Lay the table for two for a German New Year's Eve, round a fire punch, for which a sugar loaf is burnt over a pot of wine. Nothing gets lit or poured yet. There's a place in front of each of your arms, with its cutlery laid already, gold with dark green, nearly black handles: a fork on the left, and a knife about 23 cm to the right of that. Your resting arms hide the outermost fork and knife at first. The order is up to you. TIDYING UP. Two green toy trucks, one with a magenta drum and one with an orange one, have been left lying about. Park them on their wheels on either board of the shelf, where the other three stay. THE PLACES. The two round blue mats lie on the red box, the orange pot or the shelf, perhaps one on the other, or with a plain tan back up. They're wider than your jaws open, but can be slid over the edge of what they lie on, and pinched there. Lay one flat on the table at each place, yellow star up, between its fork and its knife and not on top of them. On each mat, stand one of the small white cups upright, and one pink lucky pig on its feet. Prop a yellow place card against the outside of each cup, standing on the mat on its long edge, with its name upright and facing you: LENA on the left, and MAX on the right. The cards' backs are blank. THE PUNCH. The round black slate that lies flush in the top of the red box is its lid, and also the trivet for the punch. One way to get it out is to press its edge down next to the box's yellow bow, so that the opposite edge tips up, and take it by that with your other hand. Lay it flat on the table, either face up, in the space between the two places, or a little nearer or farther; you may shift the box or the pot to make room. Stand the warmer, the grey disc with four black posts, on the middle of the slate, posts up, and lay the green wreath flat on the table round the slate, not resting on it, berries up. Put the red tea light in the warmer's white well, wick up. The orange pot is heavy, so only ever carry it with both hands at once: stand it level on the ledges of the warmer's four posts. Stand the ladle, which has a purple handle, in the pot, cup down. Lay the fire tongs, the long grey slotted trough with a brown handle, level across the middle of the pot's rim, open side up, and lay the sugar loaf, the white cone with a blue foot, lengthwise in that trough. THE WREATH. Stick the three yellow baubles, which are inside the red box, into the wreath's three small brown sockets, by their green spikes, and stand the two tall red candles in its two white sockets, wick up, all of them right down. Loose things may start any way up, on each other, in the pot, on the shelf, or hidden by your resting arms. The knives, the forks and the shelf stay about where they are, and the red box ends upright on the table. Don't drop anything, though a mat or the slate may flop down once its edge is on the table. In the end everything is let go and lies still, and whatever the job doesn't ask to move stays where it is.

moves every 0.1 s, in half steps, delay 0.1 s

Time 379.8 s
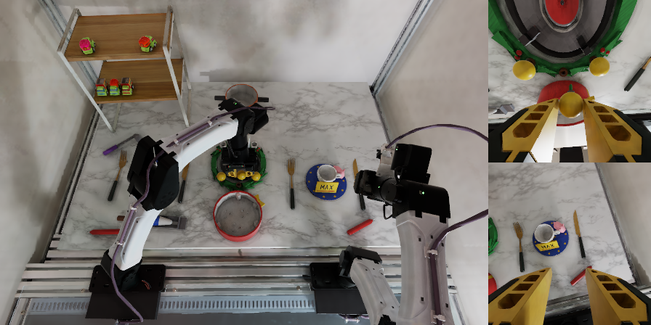C560 R585669330512584553597501478042 L498695349507598483600493500029

L494532500497502510500
L498516499
hold
L501494498
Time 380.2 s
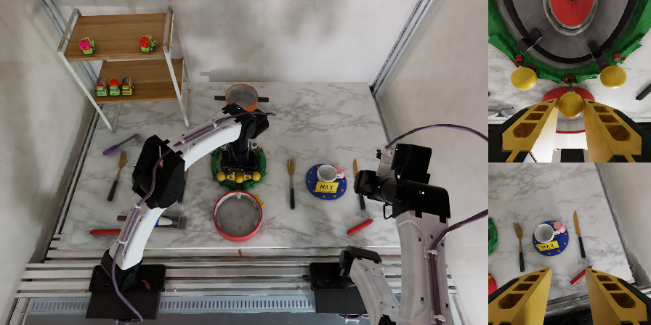C560 R585669330512584553597501478042 L496700349502598481600498500029

L501494498
L500494500
L500494500
L500494500
L500494500
L500494500
L500494500
L500494500
L498498499
L496504499
L494506500502500501500
L492508500
L493506502
L496502505
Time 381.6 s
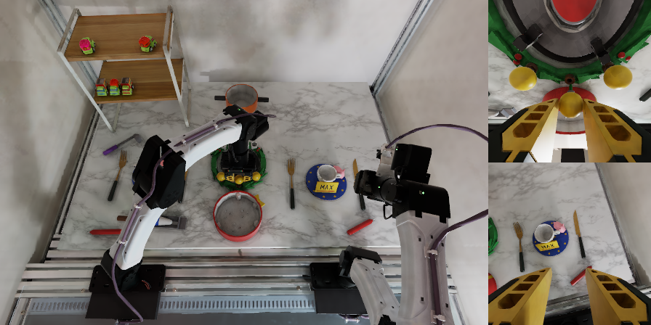C560 R585669330512584553597501478042 L496701348501598480600499499029

L498498506
L498498506
L499496504
L501492504
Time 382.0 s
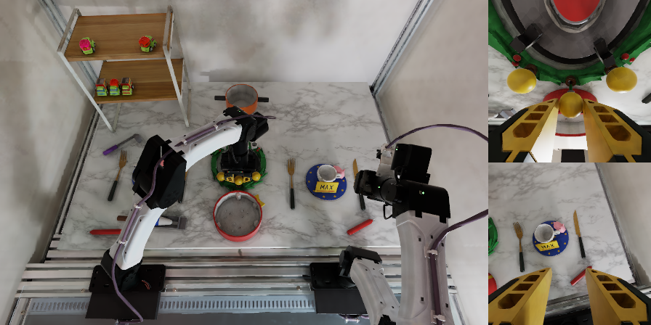C560 R585669330512584553597501478042 L496702348501598481600499499029

L501490504
L501488502
L500490500
L500492500
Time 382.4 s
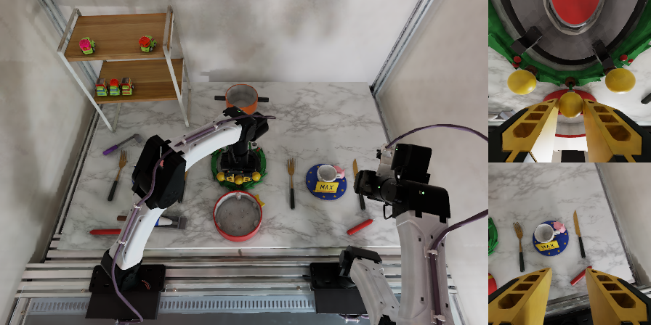C560 R585669330512584553597501478042 L496702349502598482600498499029

hold
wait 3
L499506502501500502500
L499512504504500501500
L499514504
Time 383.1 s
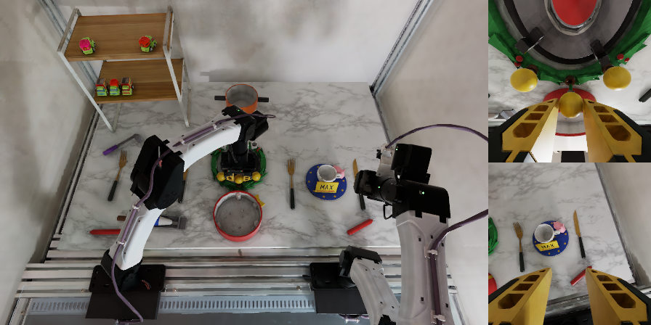C560 R585669330512584553597501478042 L496701349502599483600498499029

L499514504
L501508504
L501506504
L501504502
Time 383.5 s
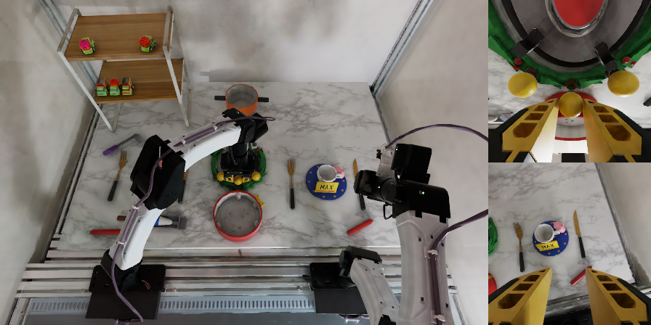C560 R585669330512584553597501478042 L495704349501599483600499499029

hold
hold
hold
hold
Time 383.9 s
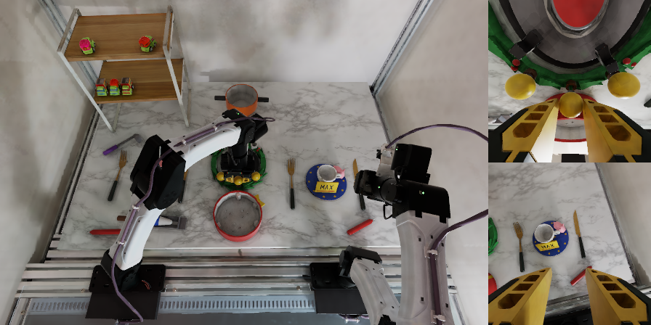C560 R585669330512584553597501478042 L495704349501599484600499499029

L501504502
L501510502
L501514502
L501516502
L501512502
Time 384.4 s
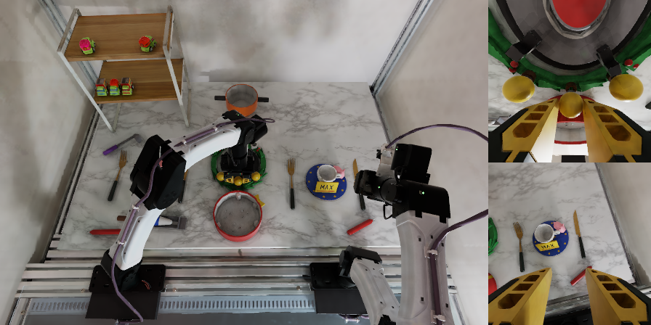C560 R585669330512584553597501478042 L495705349501599484600498499029

L502508501
L502506501
L502504501
hold
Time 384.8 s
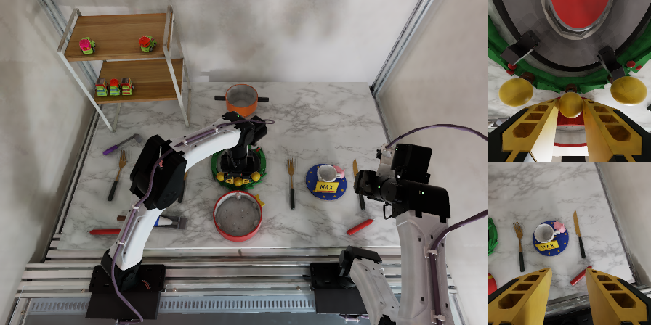C560 R585669330512584553597501478042 L495706349501599484600498499029

hold
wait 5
R510532486482522513505 L500502500499500502521
R520562473463544529505 L498502499498500501521
R534590460444568542500 L496480499497500503514
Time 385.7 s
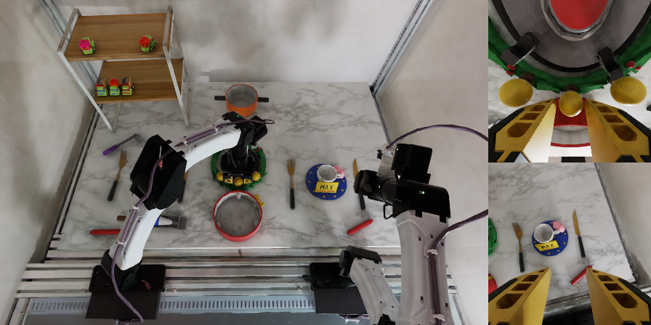C560 R586670330512586550596502473045 L495706349502599484600498499042

R538602455436580550500 L492458500495500505500
R535600452438586551500 L493440502495500505500
R532592453442590550500 L492436500495500505500
R525586457448582543500 L487452494491500508500
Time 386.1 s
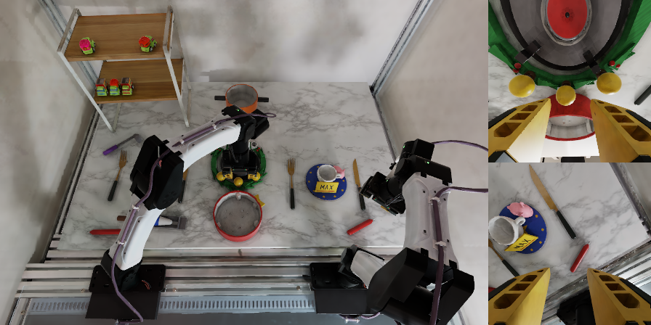C560 R595689323502599511572506431047 L498698352505599488600495499049

R519584462454574539500 L483468493491500508500
R502568470468548526500 L482486491489500509500
R493550481483528516500 L480502488489500509500
R488528490493514509500 L480508488489500509500
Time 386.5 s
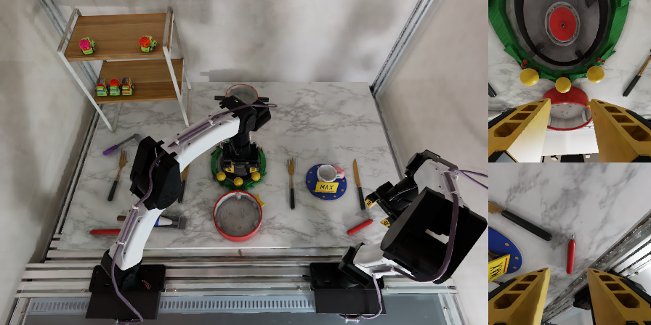C560 R599699319489599494549501413047 L498693352505599489600494499049

R485524487493508509500 L482512491489500509500
R482520482491506508500 L482512491489500509500
R481518480489504509500 L484512491489500509500
R481518478489504509500 L485512494491500508500
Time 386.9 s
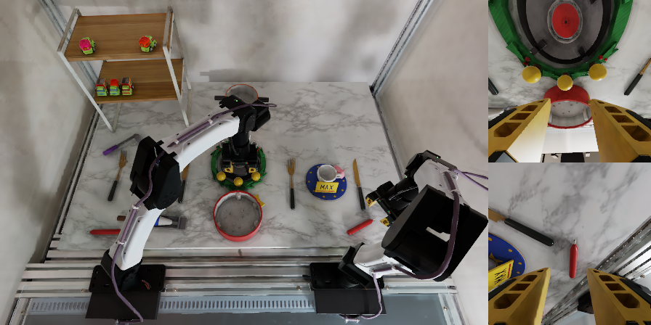C560 R600700320489599496547502412047 L497692352504599487600496499049

R481516478489504509500 L489514495492502506500
R483514481491502508500 L493512496495502505500
R487508488495502505500 L499506498
R492502491
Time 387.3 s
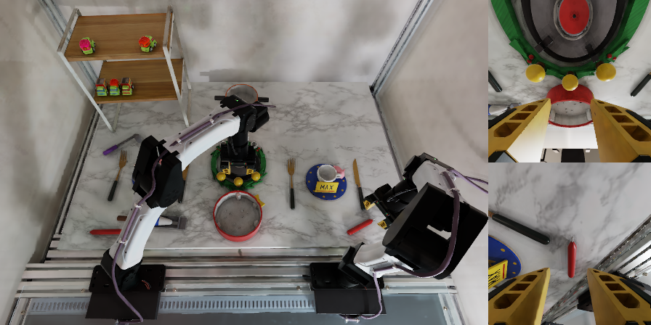C560 R598702319486599493546500411047 L496694351501599484600499499049

R495500495
R497500497
R497500497
R497500497
R497498497
R497498497
R497498495
R499498496
R499500498
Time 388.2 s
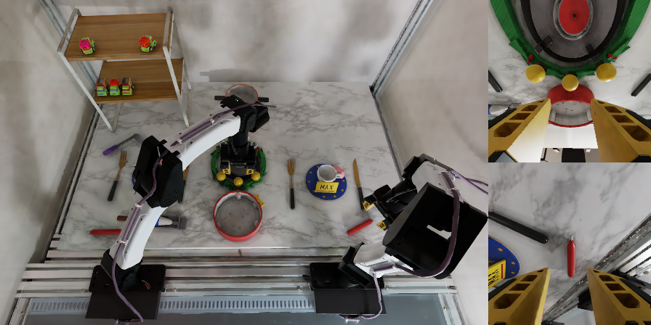C560 R598702318486599492545500411047 L496694351501599484600499499049

hold
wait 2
R501518498
R501536496
R501546496
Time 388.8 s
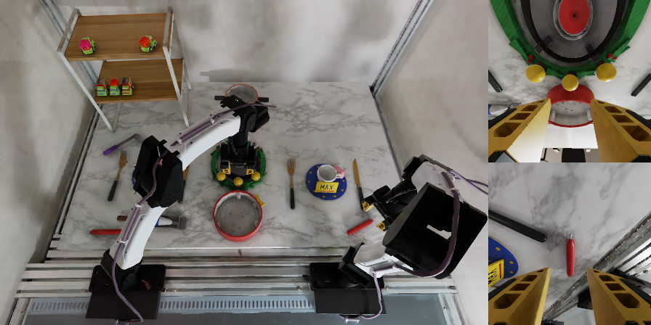C560 R597703317484598491545499411047 L496694351501599484600499499049

R507548506505500495500
R512542516510500493500
R513540518512500493500
R513534520510500493500
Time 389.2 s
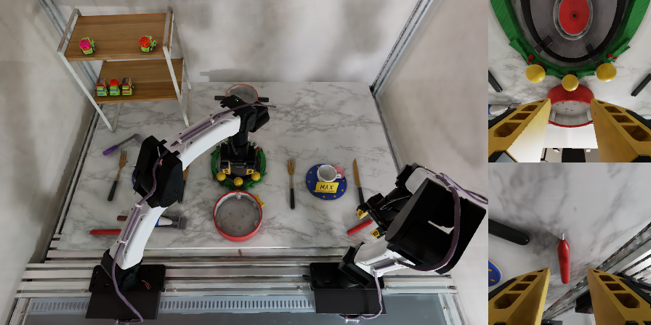C560 R594711314482598488545497411047 L496694351501599484600499499049

R513530520510500493500
R513520520510500493500
R513512518510500494500
R513508518508500494500
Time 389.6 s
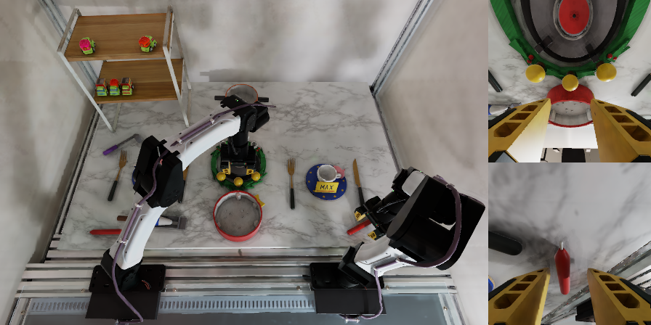C560 R594714314483598489545498411047 L496694351501599484600499499049

R513506518508500494500
R512506518507500496500
R512504516507500496500
R509504513505500495500
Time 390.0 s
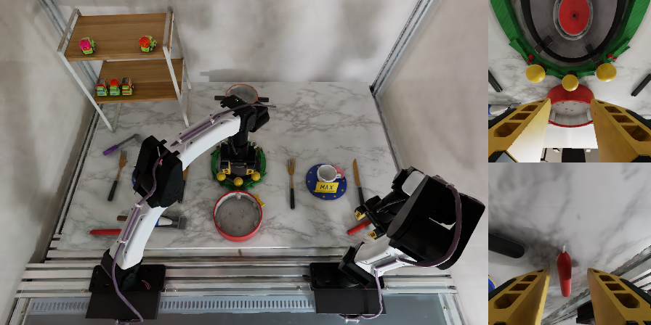C560 R595714314483598490545498411047 L496694351501599484600499499049

R507502510
R504502507
hold
hold
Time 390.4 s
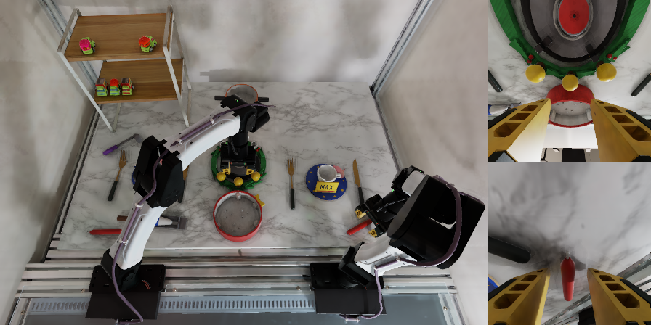C560 R596715316485599492545500411047 L496694351501599484600499499049

hold
hold
R501500498500500500494
R501498498500500500494
R499500498500500500488
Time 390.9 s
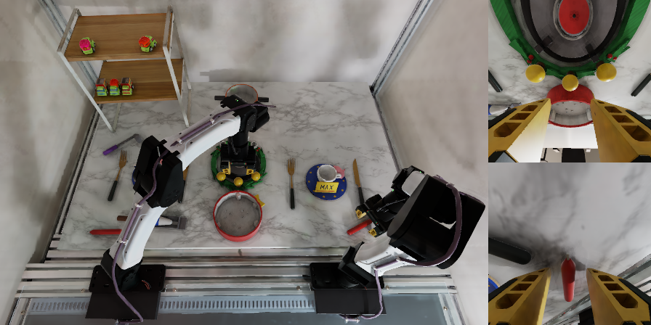C560 R596715316485599492545500410043 L496694351501599484600499499049

R499498498500498500488
R499500498500498500488
R501500498500500500488
R499500498500500500488
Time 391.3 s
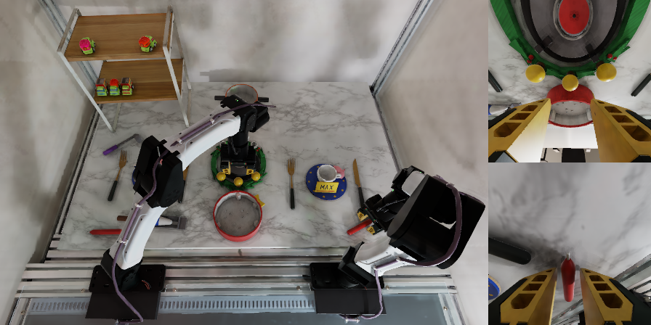C560 R596715316485599492545500410026 L496694351501599484600499499049

R500498500500498500488
R500498500500498500490
R500498500500500500491
R500498500500500500494
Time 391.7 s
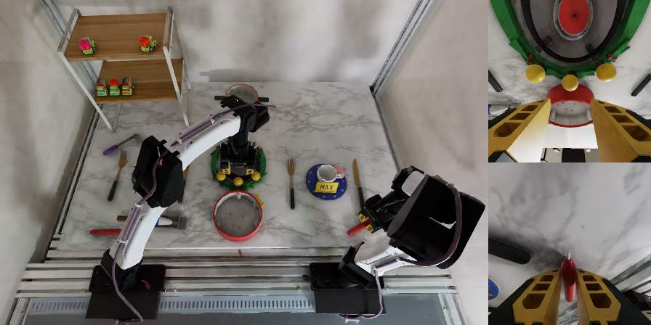C560 R596715316485599492545500410016 L496694351501599484600499499049

R500498500500500500494
R499498498499500502504
hold
R498472499
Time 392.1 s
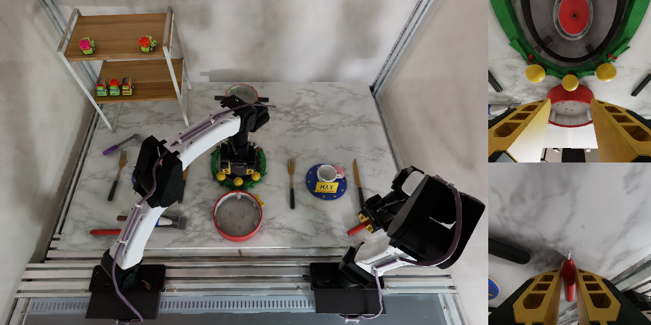C560 R596715316485599492545500410015 L496694351501599484600499499049

R499446502500498500500
R501448502
R503460503
R499480498
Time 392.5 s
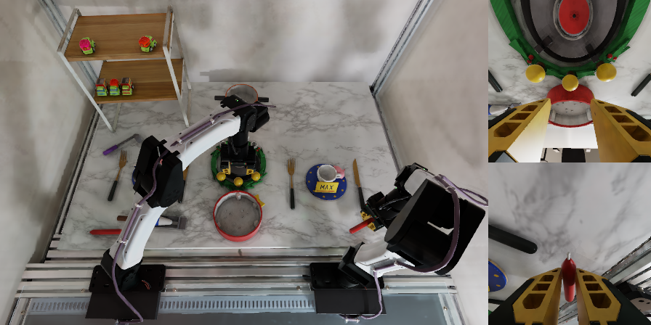C560 R596710316486599493544500410015 L496694351501599484600499499049

R497488495
R500488500
R502490501
R501490502
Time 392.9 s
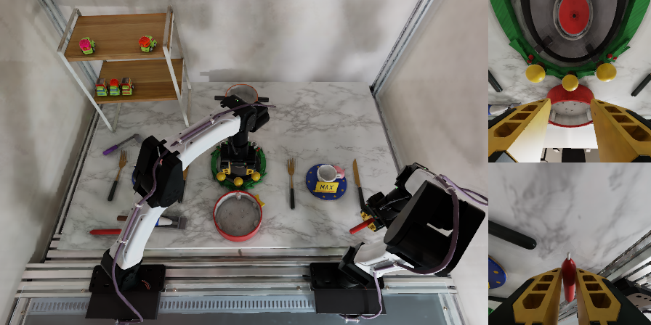C560 R596709315484598491545499411016 L496694351501599484600499499049

R503492505
R503494505
R503496503
hold
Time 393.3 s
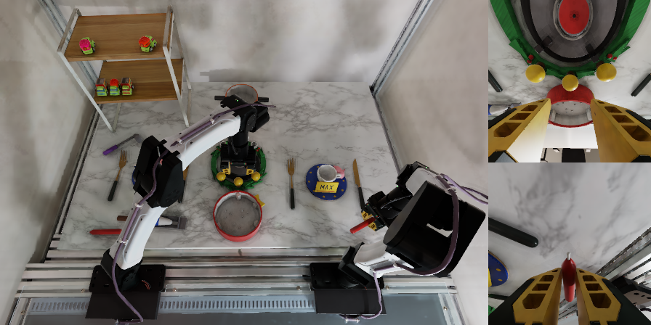C560 R596708316485598492545500411016 L496694351501599484600499499049

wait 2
R470486518514488502500 L482488505510500493500
R440472537528476504500 L465474513519498485500
R410450574553458503500 L445468505523498484500
R389444597567446505500 L437454509528496483500
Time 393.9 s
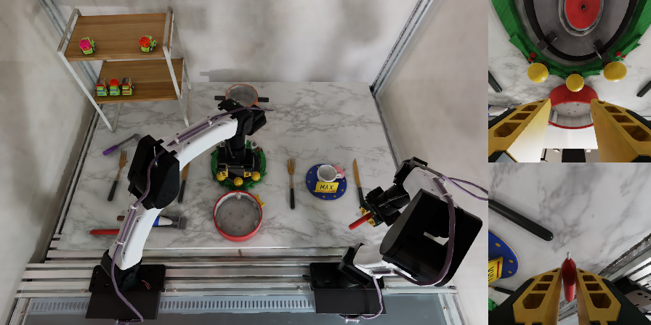C560 R592704320487599501552507415016 L492695349501599484600498500049

R376446606573436508500 L426454506532496482500
R371448617576428509500 L416466497531498486500
R369450625581424508500 L385466486536496490500
R369446633585422510500 L367458485544494490500
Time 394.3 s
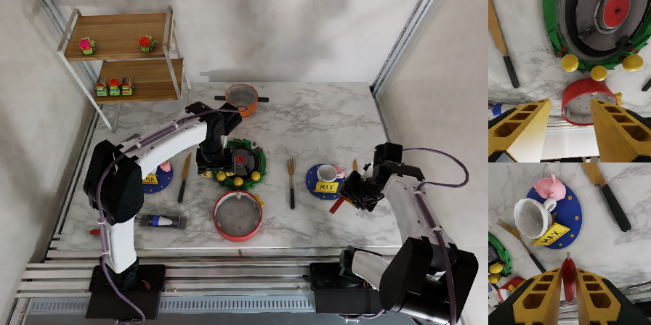C560 R570693336478593531580535452016 L476689346508600496600492504049

R367444639591422509500 L349450482550492493500
R363438644597418511500 L347444483553494496500
R358444641601414512500 L344446485553494505500
R353448637602412513500 L343452482553496511500
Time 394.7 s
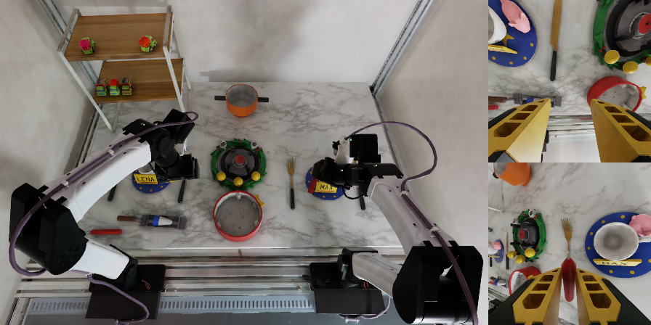C560 R553687350460578547588547497016 L453682340511598515599488509049

R352450633604410515500 L340454479551494519500
R351446628608410516500 L338456477549494524500
R367444616601418518500 L352458481542496527500
R380430607598426520500 L366464483535496529500
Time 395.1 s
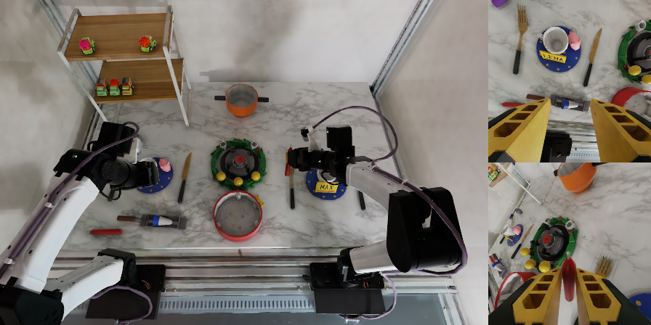C560 R533690366435559548576545547016 L427673335502592539598490517049

R400426588590440519500 L403478489526500526500
R416436568578448518500 L435488494517504519500
R429450551566456515500 L472496504513508512500
R437460545556460514500 L488498511510510507500
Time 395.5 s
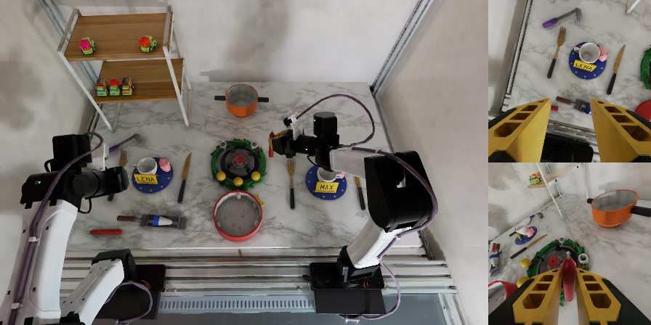C560 R520686379419540543556531577016 L410669331490587548597499523049

R442466537552464513500 L498498514511508505500
R445472532548466514500 L500498515512506503500
R446476528544468513500 L500498515512504501500
R449480527542468512500 L500498515512504501500
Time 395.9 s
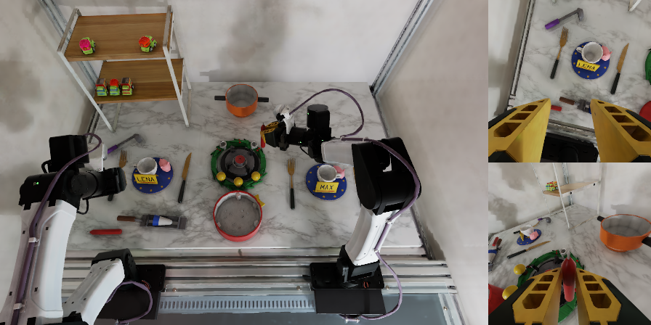C560 R513684385412530536543519588016 L409669331489587548598501521049

R454490524540470511500 L501496513510504501500
R457500521538472511500 L501494513508502500500
R468518512531480509500 L502496509
R476526506525486507500 L501498504
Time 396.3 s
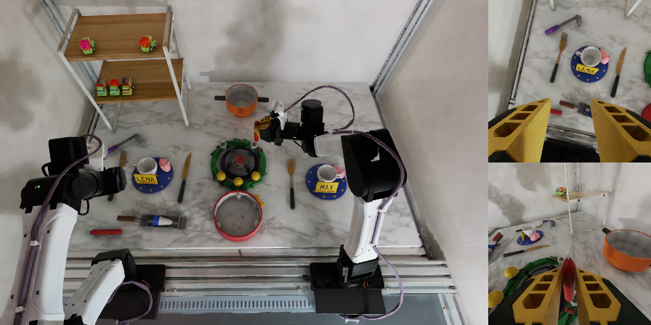C560 R508685389408524530533510594016 L409669333489585552598501520049

R484526499521490506500
R485524500519492507500
R486516498517492507500
R487510496515492506500
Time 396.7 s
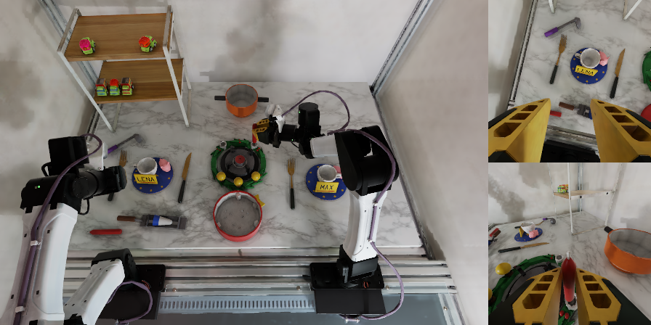C560 R507689390407522529531507595016 L409668333489584553598501520049

R487504494513492506500
R488502492513492506500
R488502492513492506500
R489504495513492506500
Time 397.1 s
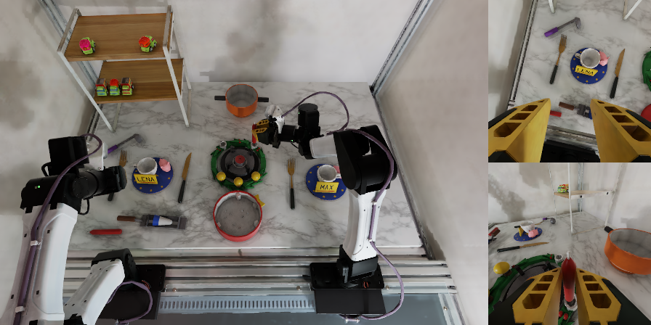C560 R507689390407522528530506595016 L409668333489584553598501520049

R489504495511494505500
R493500496510496503500
R496492499510498503500
R500490500508500502500
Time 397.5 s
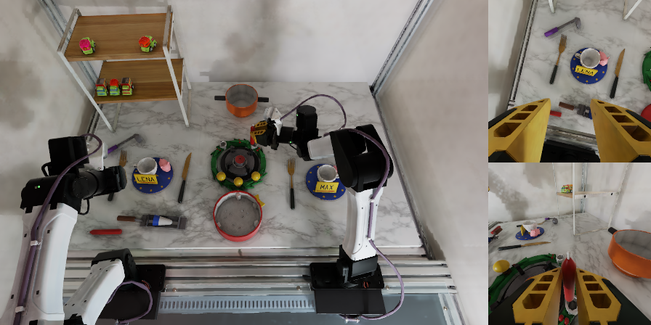C560 R505691390406520526527504596016 L409668333489584553598501520049

R502496501
hold
hold
hold
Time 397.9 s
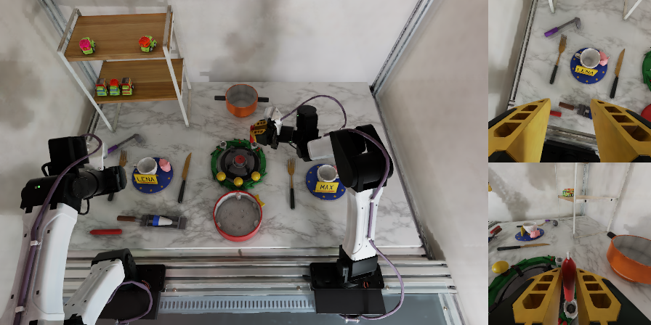C560 R505690390405518526527501596016 L409668333489584553598501520049

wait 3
R506504502
R508506500
R514508502
R517510505501502498500
R513510504
R514512502
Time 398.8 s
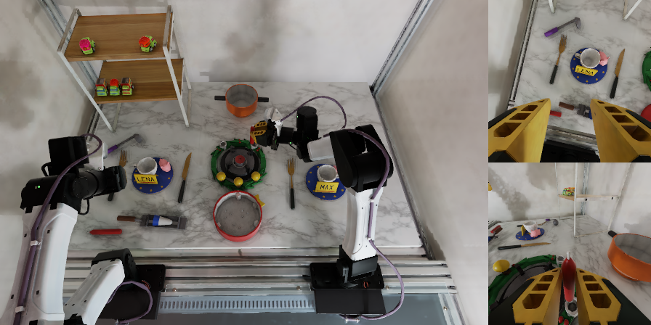C560 R505690389405518526527501596016 L409668333489584553598501520049

R512512501
R512510501
R510508503
R508508502
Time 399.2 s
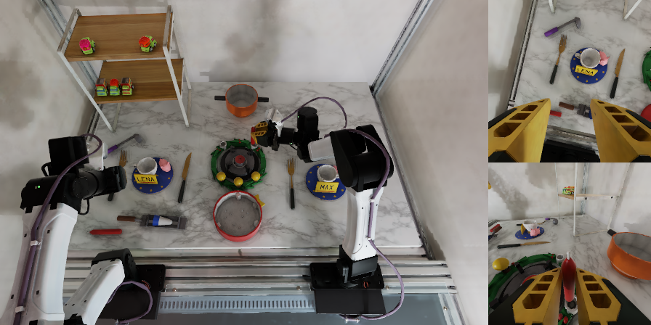C560 R506691389405519527527501596016 L409668333489584553598501520049

R508508502
R508506502
R508504502
R506502502
hold
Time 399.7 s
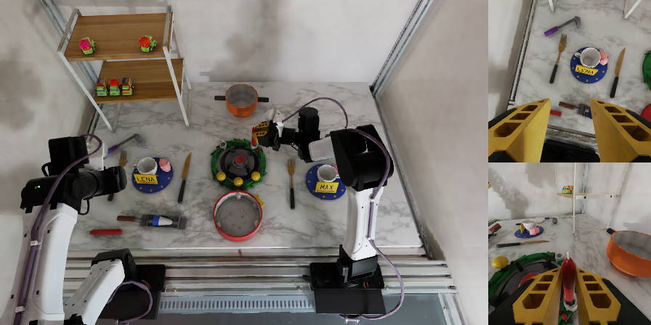C560 R507692389406519527527501596016 L409669333489584552598501520049

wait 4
R501504502
R503508505499498502500
R503510503
R503506505
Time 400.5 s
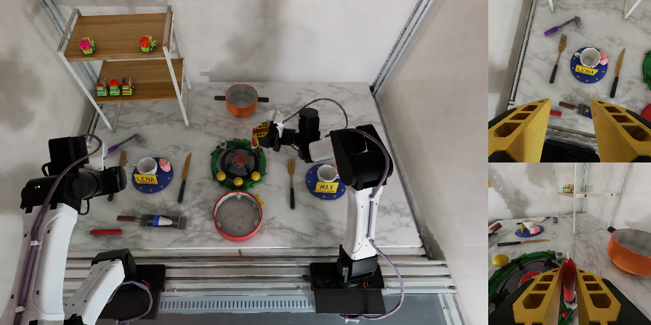C560 R508694389405518525526502597016 L409669333489584552598501520049

R502504507
R502508507
R502508507
R502508509
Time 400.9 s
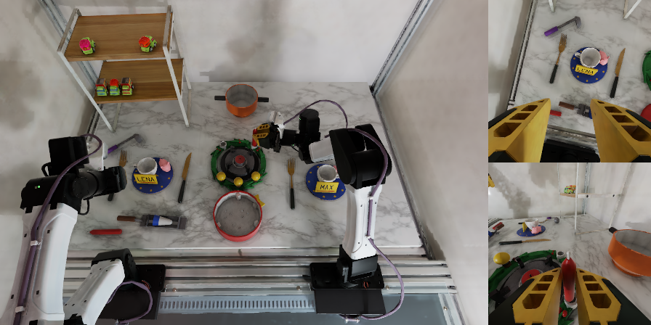C560 R508693389405517525525500597016 L409669333489584552598501520049

R502508509
R502508509
R502506507
R502506507496504499500
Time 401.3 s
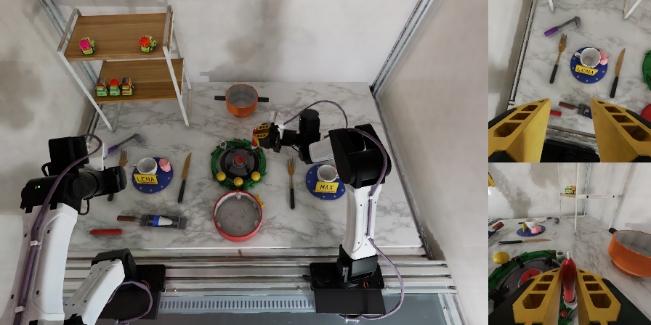C560 R508694389405517525525500597016 L409669333489584552598501520049

R500506506496504499500
R500506506
R500504506
R501502504
R499494504
R499492504
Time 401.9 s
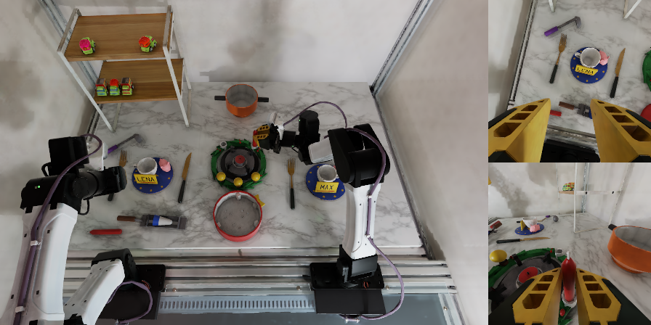C560 R508696389405518526526501597016 L409669333489584552598501520049

R499492504
R499490504
R499490502
R499490502
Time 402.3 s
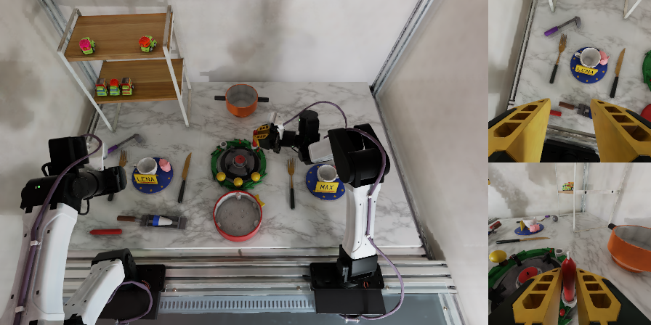C560 R508696389405518526526502596016 L409669333489584552598501520049

R499492502
R499492502
R499500502
R500508500
R500514500
R500522500
R500520500
R500518500
R499508502
